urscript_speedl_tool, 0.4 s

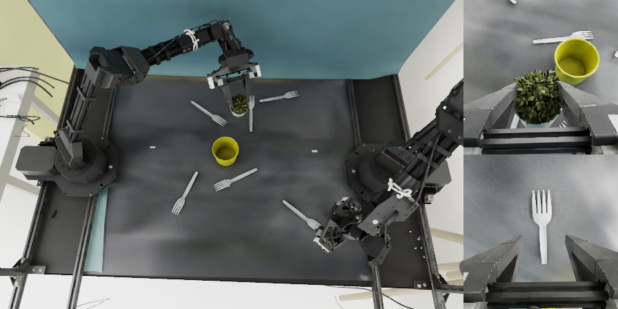R 261 881 129, -18 98 13, -63 -1 -77, 45. L 20 780 471, 22 63 -75, -96 0 -28, 40. Camera 951, 0 93 36, 100 0 0

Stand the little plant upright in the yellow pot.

speedl(in_tool([-0.002, -0.003, 0.060, 0.01, -0.60, -0.01]), a=5) # right
rq_move(81) # right
speedl(in_tool([0.080, 0.086, 0.066, -0.30, 0.27, 0.13]), a=5) # left
rq_move(255) # left
